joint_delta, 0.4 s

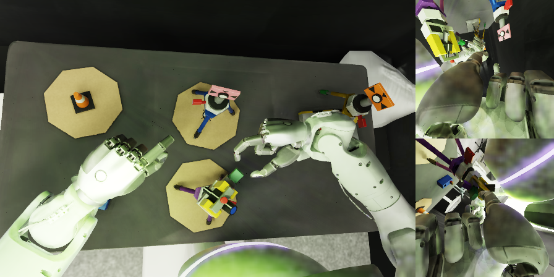R joints 40 -47 46 96 -88 39 33, 343 -56 226, -56 70 -46, -80 -60 5, 41, tips -54 -65 201, -51 -114 199, -29 -73 101, -9 -77 96, 11 -85 87. L joints 27 -81 48 120 -109 -37 16, 393 136 302, 45 -74 -50, 55 -21 81, 29, tips -45 77 195, -45 114 195, -23 80 98, -2 81 92, 15 86 84. Camera 324 163 857, 14 -20 -97, -11 -98 19

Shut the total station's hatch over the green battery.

R531554507376511593528503t500500500i500500500 L500500500500500500500503t500500500i500499500r500500500
